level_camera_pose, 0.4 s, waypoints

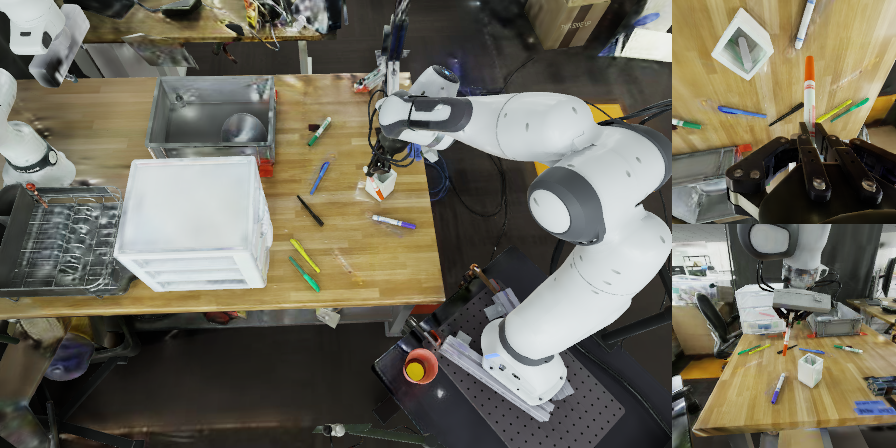R 107 1013 664, -40 91 -15, -3 -18 -98, 14. Camera 1229, 1 90 44, 100 -1 0
R527753416460591485497482402014

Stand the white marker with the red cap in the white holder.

R538751433433574490516500401000
